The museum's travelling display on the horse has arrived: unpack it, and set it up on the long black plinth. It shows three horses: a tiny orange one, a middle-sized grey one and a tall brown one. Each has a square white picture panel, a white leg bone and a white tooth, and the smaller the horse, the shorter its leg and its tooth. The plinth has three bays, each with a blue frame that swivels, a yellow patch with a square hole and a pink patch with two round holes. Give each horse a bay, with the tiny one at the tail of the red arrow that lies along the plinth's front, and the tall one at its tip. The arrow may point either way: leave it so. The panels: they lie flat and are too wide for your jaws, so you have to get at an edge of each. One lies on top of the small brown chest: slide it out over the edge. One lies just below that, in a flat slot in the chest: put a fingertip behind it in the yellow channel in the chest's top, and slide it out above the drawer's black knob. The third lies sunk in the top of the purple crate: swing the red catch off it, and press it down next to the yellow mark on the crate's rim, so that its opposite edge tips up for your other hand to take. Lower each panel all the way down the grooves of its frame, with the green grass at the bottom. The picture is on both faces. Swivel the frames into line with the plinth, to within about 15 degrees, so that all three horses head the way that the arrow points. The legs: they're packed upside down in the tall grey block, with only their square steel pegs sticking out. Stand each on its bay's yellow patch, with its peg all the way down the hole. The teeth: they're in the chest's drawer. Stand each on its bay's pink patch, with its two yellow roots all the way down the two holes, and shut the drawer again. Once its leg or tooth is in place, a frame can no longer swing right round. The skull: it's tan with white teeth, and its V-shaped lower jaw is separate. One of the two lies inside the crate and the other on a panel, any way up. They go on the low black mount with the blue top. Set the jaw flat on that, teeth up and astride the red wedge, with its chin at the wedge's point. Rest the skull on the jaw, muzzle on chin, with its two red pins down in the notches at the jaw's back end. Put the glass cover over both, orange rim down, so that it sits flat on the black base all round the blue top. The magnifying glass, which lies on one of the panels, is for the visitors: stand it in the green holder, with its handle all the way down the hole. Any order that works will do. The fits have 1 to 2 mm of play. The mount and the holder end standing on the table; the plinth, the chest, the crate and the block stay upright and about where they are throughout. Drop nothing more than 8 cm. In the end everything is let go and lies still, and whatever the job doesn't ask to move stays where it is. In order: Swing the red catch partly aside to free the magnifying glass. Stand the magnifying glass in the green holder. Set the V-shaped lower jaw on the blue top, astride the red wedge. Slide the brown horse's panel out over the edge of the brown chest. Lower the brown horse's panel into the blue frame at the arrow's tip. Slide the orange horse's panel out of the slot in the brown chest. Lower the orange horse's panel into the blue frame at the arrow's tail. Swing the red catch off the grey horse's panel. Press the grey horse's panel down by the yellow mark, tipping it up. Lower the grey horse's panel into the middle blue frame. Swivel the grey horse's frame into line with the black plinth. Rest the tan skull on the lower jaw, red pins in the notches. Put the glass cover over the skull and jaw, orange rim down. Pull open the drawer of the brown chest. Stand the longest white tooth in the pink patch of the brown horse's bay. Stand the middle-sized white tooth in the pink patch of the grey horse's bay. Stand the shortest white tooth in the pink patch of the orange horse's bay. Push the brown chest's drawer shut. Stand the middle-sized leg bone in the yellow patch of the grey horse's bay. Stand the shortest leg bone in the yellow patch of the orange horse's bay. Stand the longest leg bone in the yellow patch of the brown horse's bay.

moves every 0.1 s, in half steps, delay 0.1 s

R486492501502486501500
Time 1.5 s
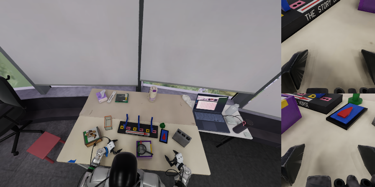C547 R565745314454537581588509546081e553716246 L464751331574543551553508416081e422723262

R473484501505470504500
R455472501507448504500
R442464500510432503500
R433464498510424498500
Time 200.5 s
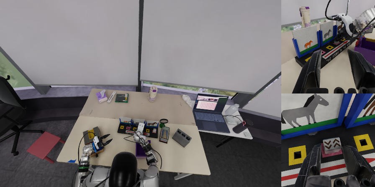C547 R509742362521568570595503469040e528720296 L450715334585504553553500415039e415717264

R493468468502500501506 L459512483464550524500
R490458460 L455518482457552535500
R491454461 L454522480452548544500
R494466476 L456526481454538558495e478404560
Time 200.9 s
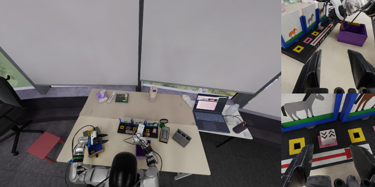C547 R509739357522568570595502469054e528721294 L444716331593529521525490404039e408705275

R495480490 L457530479456530565495e486386551
R497492500e486504498 L458534478460520571500
R499494502e486504498 L460536476462512573500
R502494501 L458542475465500578500
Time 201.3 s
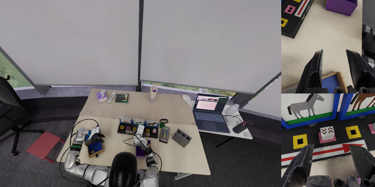C547 R508736354520569570595503470054e528722294 L437719329575566493513476404035e406687285

R503492503 L451542474470492582500
R499494502 L447546473477482583492
R499496502 L443542478484478584492
L439542479489470580493
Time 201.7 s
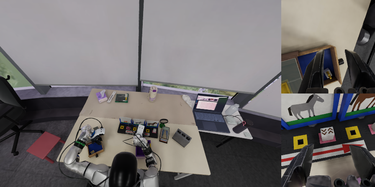C547 R508736354521568570595503469054e527722293 L431726324536591481528470409029e407680288

L437542481492466577500e510490522
Re484506497 L433546477494460571500e512496523
Re483506496 L428552470494458569500
L434554470496462557500
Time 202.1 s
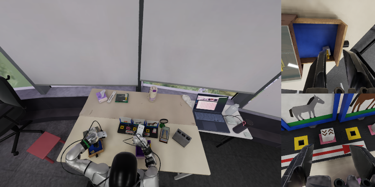C547 R508735355521568570595503469054e526722293 L422732321501598480551482416024e409679291

R504504498 L443544480501468548500
R498504499 L459536489504480529500
R497502497 L471534494504490517500
L479530500506496508500
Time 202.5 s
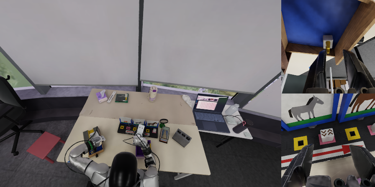C547 R509735355521568570595503469054e525723293 L414741315479594473568494427024e410684294

Re483506496 L486526507507498504500e498508499
Re483504496 L492514509507498501500e500500500
L498504506
L496498505
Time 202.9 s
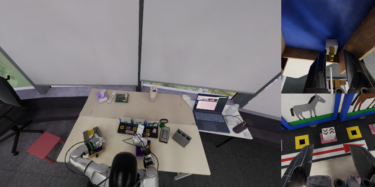C547 R508735354521568570595503469054e523723292 L411747314477594475569497427024e410686294

L495496506
L495496506
L493496505
L495496506
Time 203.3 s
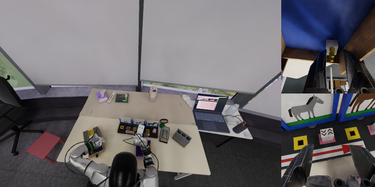C547 R509735355521568570595503469054e523723292 L411747314477594475569497427024e409686294

L496498505
hold
hold
hold
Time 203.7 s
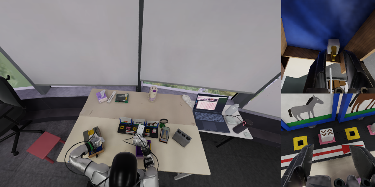C547 R509735355521568570595502469054e523724292 L411746314477594475569498428024e409686293

L499504502
L497506500500504500500
L498510499
L498512499500508500500
L498512499502508501500
L498512499500508500500
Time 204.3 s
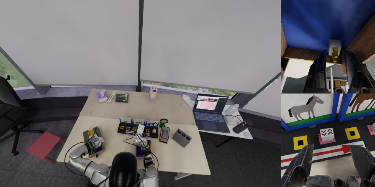C547 R508735355521568570595503469054e523724292 L410748314476594476568499427024e409687293

L501510498
L502506501
L503504500
hold
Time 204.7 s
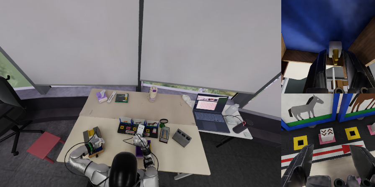C547 R508735355521568570595503469054e523724292 L410749314475594477567499425024e409687293

hold
hold
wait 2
R497494500506488492500 L498504499
R493488499514478483500 L498508499
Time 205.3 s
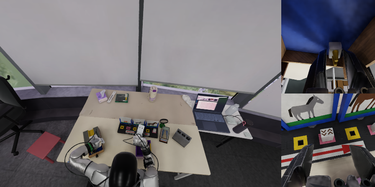C547 R508735355521568570595503469054e523724292 L410749314475594477566499425024e409687293

R485478495527460471500 L498506499
R478472495537448463500
R472468492541438458500 L500502500500500500476
R468466491541436458500 L500502500500500500476
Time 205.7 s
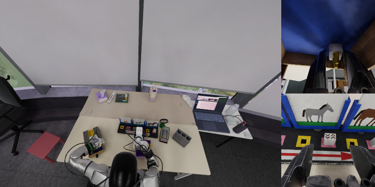C547 R507732354512552585599488493054e531723290 L410750314475594477566499425021e409688292

R467466490541436458500e574474484 L498478499500500500484
R467466490542436460500 L500454497500500500484
R468464491542436460500 L507430501500502497484
R468462491542436460500 L515424505500502494490
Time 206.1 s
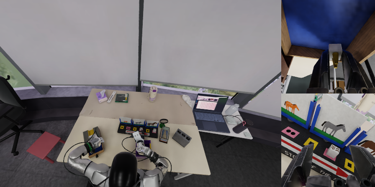C547 R502728352489533594591464522054e544719287 L409746315475594478566500425017e409685292

R465460491544436461500 L542456531504508483490
R467462490545436460500 L568492553507514470490
R469464490545436460500 L588508567512516461490
R472466489545436460500 L594500572518514457490
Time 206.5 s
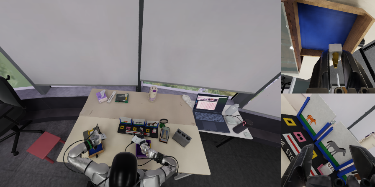C547 R497722351458516589565436542054e555708286 L416738320482597482561497421017e410681294

R475468489543438458500 L599494569518512455490e519510530
R478470489543438458500 L603488567518512455490e521510531
R487476491534450466500 L607482560515510452490
R494484495526462472500 L607478557516510450490
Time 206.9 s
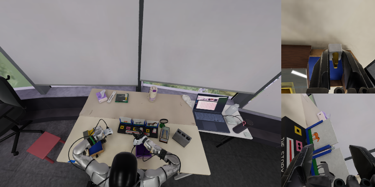C547 R492716348429509570529413540054e559700287 L433738332507599492552490415017e413684300

R503490500516482485500 L605468555516508448490
R508492506508496494500 L606462551516508448490
R511492509 L605452547515508445490
R511490512 L603448543514506444490
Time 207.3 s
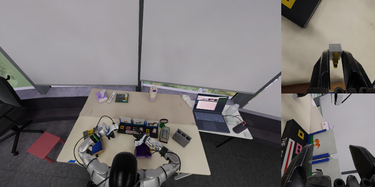C547 R490715346419511557512407535054e558698288 L452735341535594499543483412017e417689304

R511490512 L600440540512506442490
R511490512 L599434537512504442490
R509490511 L591426535512502442490
R506490508 L586422531511502441490
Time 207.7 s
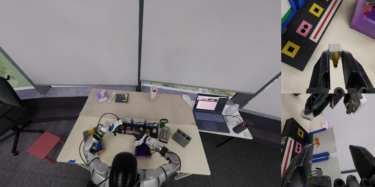C547 R490715347419511558512407534054e559698288 L470728348564577503534476409017e422693308

R503494503 L567432526509500450490
R502496501 L553442518507500458490
L529460509505502475490
L517474501503502487490
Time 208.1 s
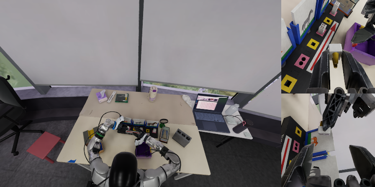C547 R491714348420510559512407533054e559697288 L482719353583555507527471408017e427697310

L508482499502502494490
L510484498502504494490
L510484495501504496490
L510484495503504497490
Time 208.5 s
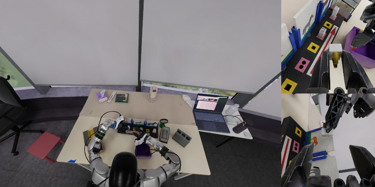C547 R491714348420510559512407533054e559697288 L483717354585552508527470408017e427697310

L508486497
L506490500
L502496501
hold
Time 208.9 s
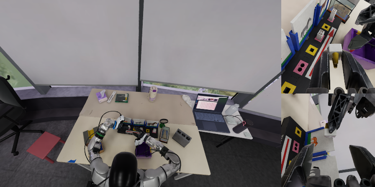C547 R491714348420510559512407533054e559697288 L484715353586551507525471408017e427697310

hold
hold
R481502516500496497489
R463502531500492494489
R453510539500494494493
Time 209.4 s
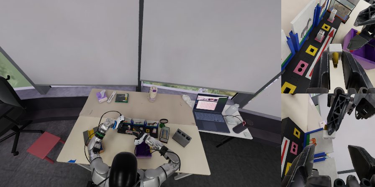C547 R489713349419510557512406533048e557698290 L484715353586551507525471408017e427697310

R456520536
R476518522
R494514510
R502510501498500496460
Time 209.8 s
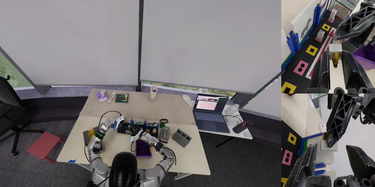C547 R482714354418511556510406533044e552700296 L484715353586551507525471408017e427697310

R499506502500500497460
R499504502498500499471
R499502502500500500476
R499502502500500500476
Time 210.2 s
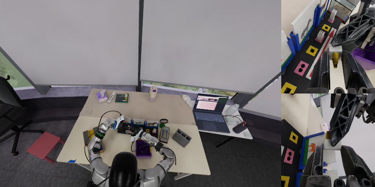C547 R482715354418512556509406534024e552700296 L484715353586551507525471408017e427697310

R500500500500500500476
hold
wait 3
L500500497498502499516
L500500497498500499516
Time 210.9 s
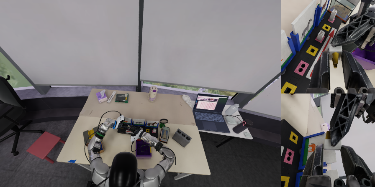C547 R482715355418512556509406534024e551700296 L484715353586551507525471408018e427697310

L500500500500500500512
hold
hold
hold
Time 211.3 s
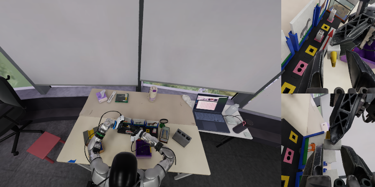C547 R482715355418512556509406534024e551700296 L484715353586551507524470408031e427697310

hold
L477486499
L453472497
L439462495
L440458493
R514504496500496487490 L442476498501490496500
